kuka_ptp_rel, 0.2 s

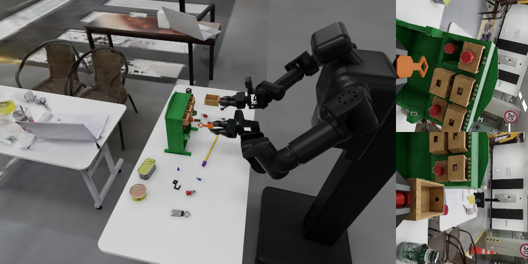R joints -11 -52 52 -119 -47 -1 -51, 473 -173 201, 97 5 -22, 6 -100 1, 20. L joints -51 23 -109 -91 65 -42 73, 487 3 166, 98 -6 -20, -1 -96 28, 26. Camera 330 950 1042, 17 -70 -69, -97 -24 0

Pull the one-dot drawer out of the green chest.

R: GRIP(9.2)
L: PTP_REL {A1 2.07, A2 0.70, A3 -0.27, A4 -0.71, A5 -1.67, A6 3.07, A7 -1.32}
L: GRIP(0.0)
